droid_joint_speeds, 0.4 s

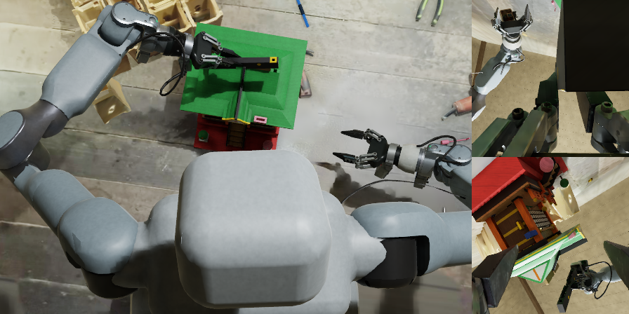R joints -53 21 -42 71 -104 -31 61, 267 -269 215, 30 91 -29, -79 41 45, 80. L joints 13 -49 38 -74 132 -7 -66, 449 -6 367, -17 -91 -38, 97 -8 -24, 16. Camera 13 18 1544, 17 -1 -99, -3 -100 0

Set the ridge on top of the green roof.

[-0.14, 0.02, 0.20, 0.00, -0.06, 0.06, 0.02, 0.21, -0.16, -0.07, 0.09, 0.01, 0.36, 0.19, 0.04, 1.00]
